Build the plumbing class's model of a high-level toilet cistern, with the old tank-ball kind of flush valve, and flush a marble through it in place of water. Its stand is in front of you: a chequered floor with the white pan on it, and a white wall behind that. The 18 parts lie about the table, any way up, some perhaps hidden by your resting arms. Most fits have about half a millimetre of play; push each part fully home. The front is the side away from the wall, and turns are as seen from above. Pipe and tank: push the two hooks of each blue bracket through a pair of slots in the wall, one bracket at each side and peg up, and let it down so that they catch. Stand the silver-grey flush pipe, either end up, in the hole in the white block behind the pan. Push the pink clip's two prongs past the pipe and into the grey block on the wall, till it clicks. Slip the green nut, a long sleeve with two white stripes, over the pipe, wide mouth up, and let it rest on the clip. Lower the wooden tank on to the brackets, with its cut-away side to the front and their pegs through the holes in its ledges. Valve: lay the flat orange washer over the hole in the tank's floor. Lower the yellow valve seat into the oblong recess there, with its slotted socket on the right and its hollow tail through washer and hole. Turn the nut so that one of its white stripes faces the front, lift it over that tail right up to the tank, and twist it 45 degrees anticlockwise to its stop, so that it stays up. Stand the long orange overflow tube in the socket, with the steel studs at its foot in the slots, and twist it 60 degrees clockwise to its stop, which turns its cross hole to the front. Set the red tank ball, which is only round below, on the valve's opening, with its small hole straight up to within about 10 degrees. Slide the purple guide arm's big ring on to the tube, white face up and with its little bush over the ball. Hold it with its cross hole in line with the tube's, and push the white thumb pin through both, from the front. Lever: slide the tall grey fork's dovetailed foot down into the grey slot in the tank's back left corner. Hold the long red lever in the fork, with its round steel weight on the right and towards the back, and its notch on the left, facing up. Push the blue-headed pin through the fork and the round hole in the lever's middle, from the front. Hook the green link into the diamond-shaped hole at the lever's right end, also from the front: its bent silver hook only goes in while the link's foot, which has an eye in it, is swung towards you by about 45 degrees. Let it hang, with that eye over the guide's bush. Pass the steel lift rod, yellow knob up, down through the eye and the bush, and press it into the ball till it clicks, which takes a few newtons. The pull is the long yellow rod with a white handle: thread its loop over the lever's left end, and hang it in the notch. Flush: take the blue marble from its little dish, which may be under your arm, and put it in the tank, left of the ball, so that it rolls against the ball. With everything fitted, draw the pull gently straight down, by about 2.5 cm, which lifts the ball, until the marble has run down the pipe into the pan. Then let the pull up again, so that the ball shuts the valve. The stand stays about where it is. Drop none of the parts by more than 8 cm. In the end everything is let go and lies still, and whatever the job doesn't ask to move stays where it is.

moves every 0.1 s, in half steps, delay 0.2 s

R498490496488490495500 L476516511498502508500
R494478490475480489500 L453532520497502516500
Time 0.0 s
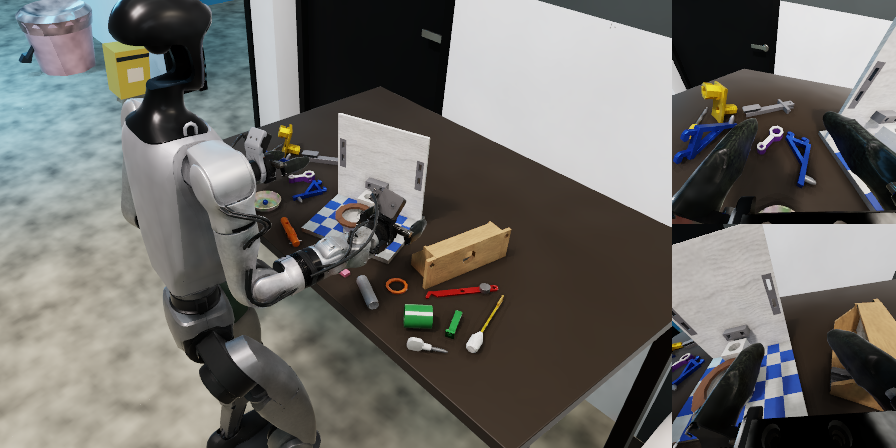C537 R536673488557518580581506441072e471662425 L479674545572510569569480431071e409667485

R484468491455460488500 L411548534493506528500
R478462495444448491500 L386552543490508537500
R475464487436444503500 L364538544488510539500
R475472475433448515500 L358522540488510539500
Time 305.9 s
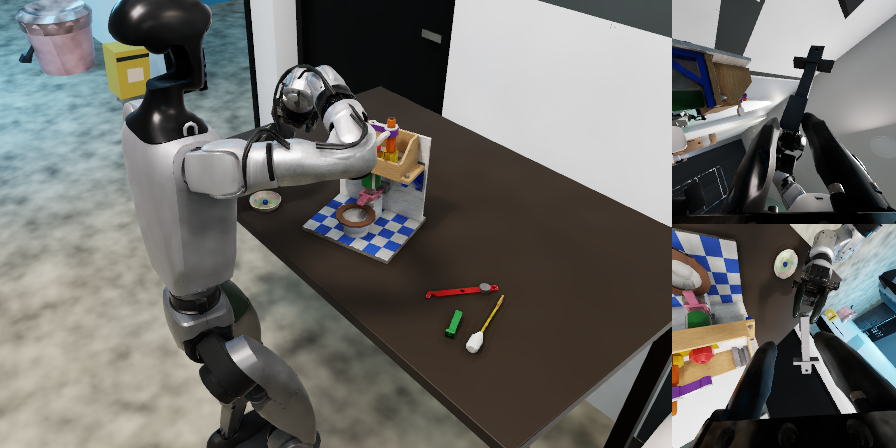C537 R483633510486568572406467512042e508608439 L472646528568427507428435525023e413667498

R597380530567502469500 L489392527524440507490e544506456
R569400515555488466500 L505400512525446519490
R540434508533490478500e500508494 L508436504517468515490e519500487
R522462503518498489500e500506500 L508470498508486508490e502500498
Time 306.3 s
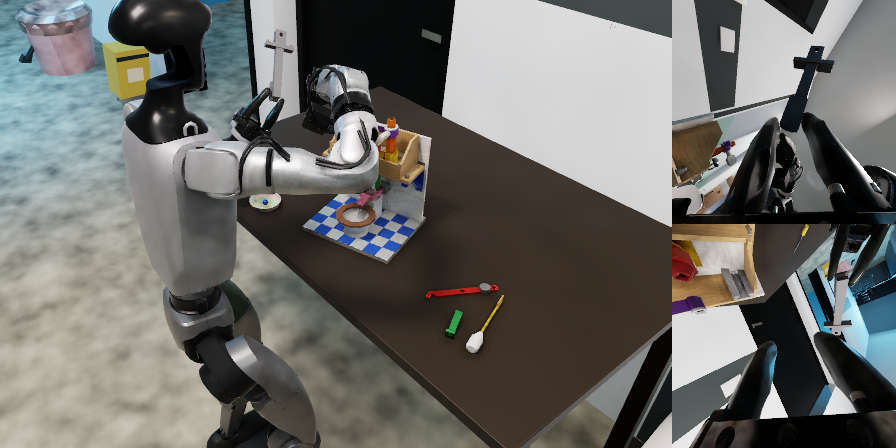C537 R500616518494536593403476502042e508611434 L471629537562425524425435489023e419668491

R510478500508502498500e500502502 L506492496e488500507
R514466499518492489500 L520470493509484512490
R492484500517468485500 L544482494515480519490
R492488500514474489500e500506500 L538488492513484515490e518500503
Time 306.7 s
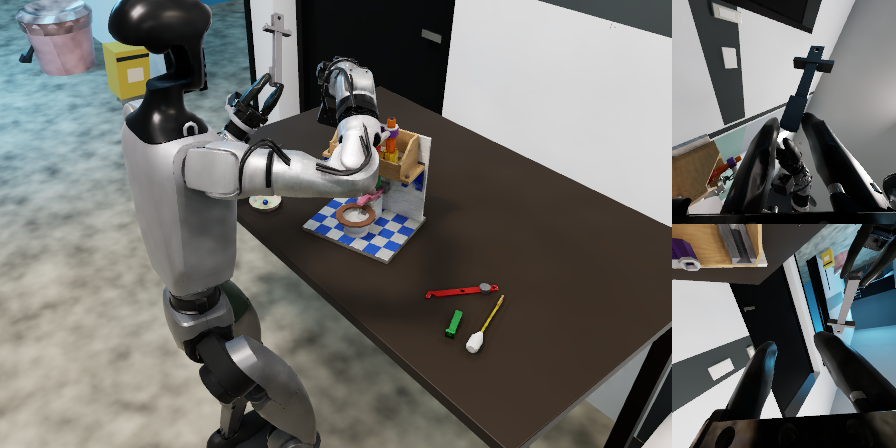C537 R503611519492527596401484496042e509612433 L472624538564428528432431477023e420668490

R478506499506466492500 L554516494515492521490
R452528496498458502500 L550520492515496517490
R438544495492452508500 L550526492517498515490
R450530510494470508500 L530514491510500508490
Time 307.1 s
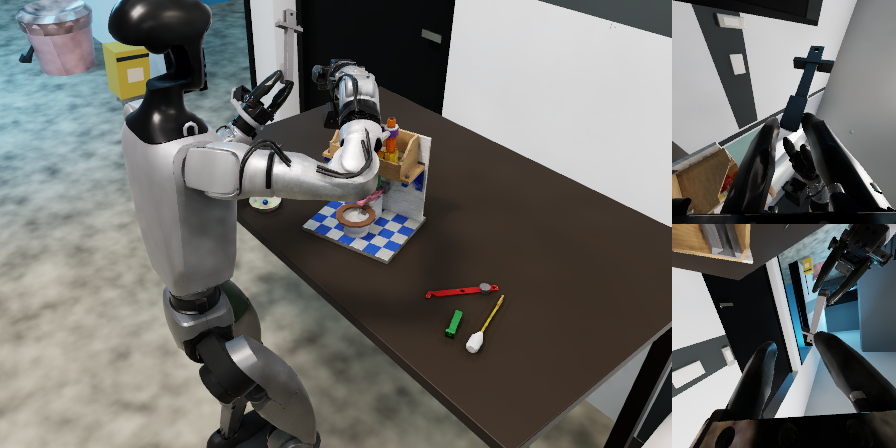C537 R498613518473524593404491475042e509614434 L478623538569433529442426466023e422668490

R473512527498488506500 L516504493506500504490
R493496524 L508494492
R505488514 L506494492
R508486506504504500500 L506492492
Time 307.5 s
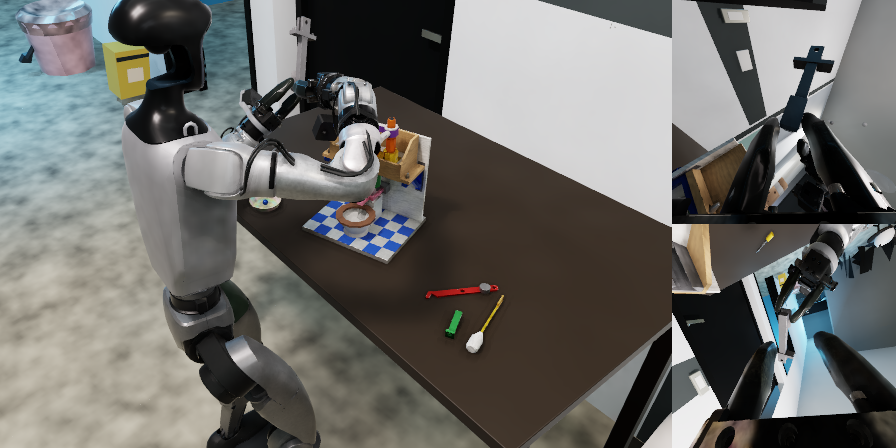C537 R489620520455527585411486457042e509617437 L483627538572436527448424461023e423668492

R506484504 L506492492
R506484504 L504494494
R504486502 L502496496
R504490502 L502496498
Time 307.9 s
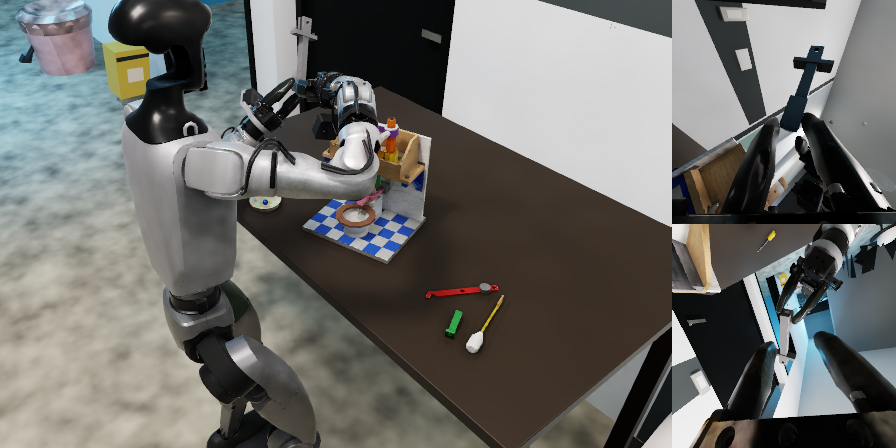C537 R489620521457527586410487459042e509617438 L483627537572436526447424461023e423668492

R502492500
R502496500
hold
hold
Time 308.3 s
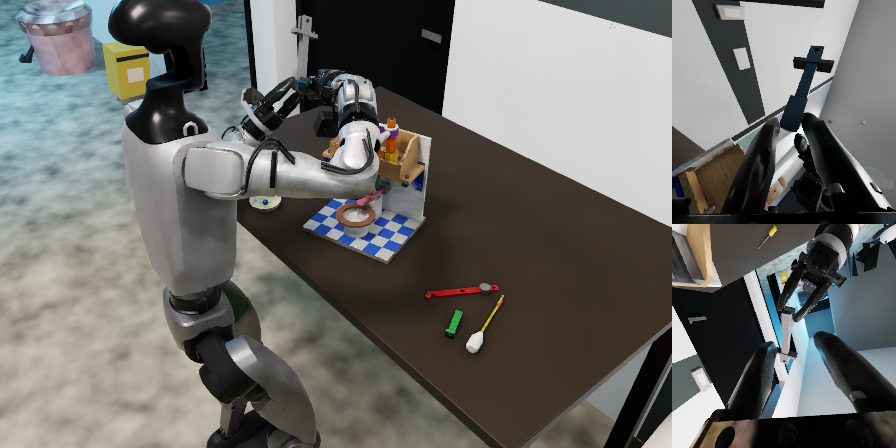C537 R490619521457526587410487459042e509616438 L483626537572435525447425461023e424668492

hold
R496504504502506506500
R490506510504512510500
R490506508502508508500
R488502503
R492504506502506506500
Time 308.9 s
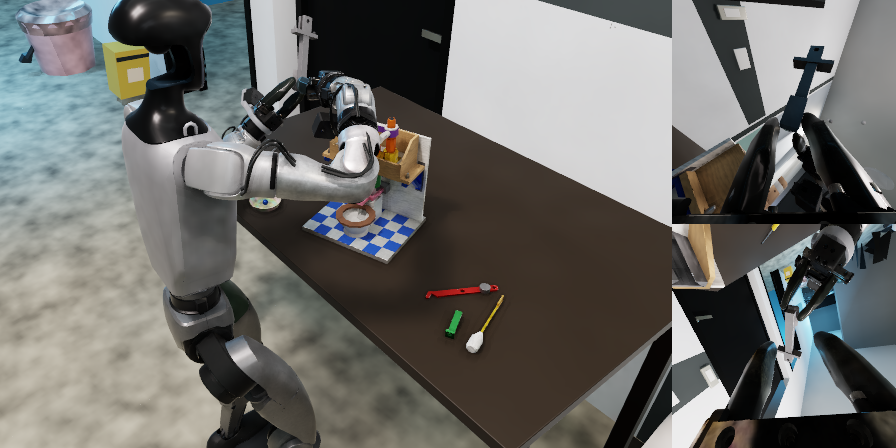C537 R490619523461523589408485464042e509618438 L483626537572436526447425461023e424668492

R486508511503510512500
R481510521502508510500
R479508531
R483510533
